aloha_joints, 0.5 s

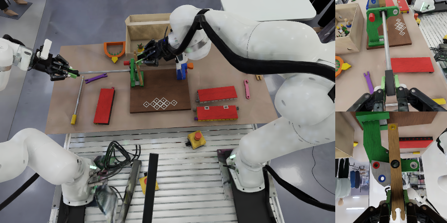R joints 19 -7 20 -132 86 136 70, 395 69 251, 0 87 -49, -100 0 0, 27. L joints -37 -27 57 -143 -28 111 122, 397 387 176, -2 -77 -64, -100 2 0, 17. Camera -193 -21 939, 43 -2 -90, -7 -100 -1
[-0.647, -0.478, 0.995, -2.488, -0.496, 1.934, 2.122, 0.20, 0.332, -0.128, 0.343, -2.301, 1.494, 2.367, 1.214, 0.32]

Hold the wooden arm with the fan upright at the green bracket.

[-0.647, -0.478, 0.995, -2.488, -0.496, 1.934, 2.122, 0.00, 0.344, -0.103, 0.357, -2.275, 1.497, 2.395, 1.225, 0.00]
